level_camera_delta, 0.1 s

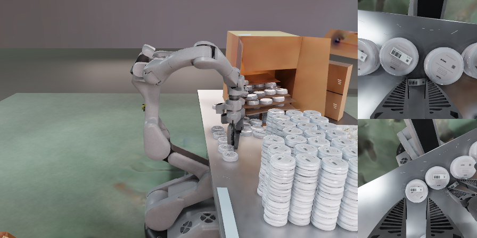R 291 694 1559, 1 100 0, 46 -1 89, 52. L 341 794 1704, -1 100 -1, -11 1 99, 44. Base. Camera 809, 0 34 94, 100 0 0

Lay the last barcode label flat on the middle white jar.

R500500500500500500501 L502501502501500499473
